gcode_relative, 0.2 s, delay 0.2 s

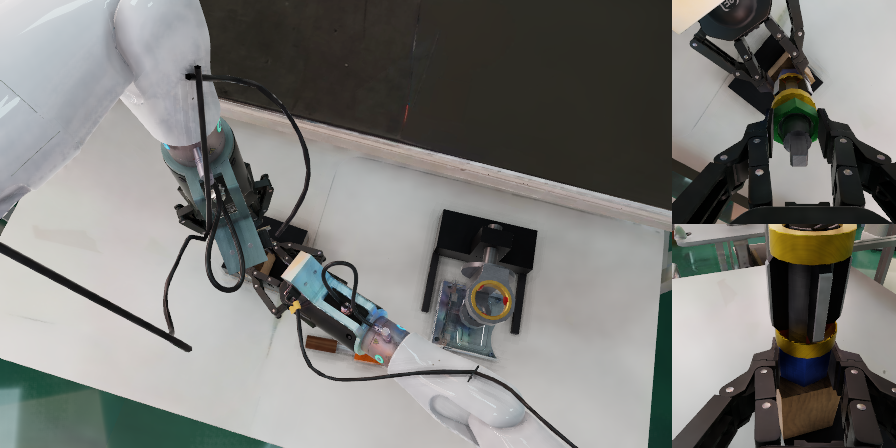R 456 187 121, 41 87 -27, 91 -42 0, 35. L 454 187 232, -1 -1 -100, -56 83 0, 35. Camera 232 5 931, 34 7 -94, 20 -98 0

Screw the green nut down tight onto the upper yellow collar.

T1 G91 G1 X0.0 Y0.0 Z0.0 A0.0 B0.0 C0.0 S0.0
T2 G91 G1 X0.4 Y0.1 Z-0.7 A0.0 B0.0 C-23.0 S0.0
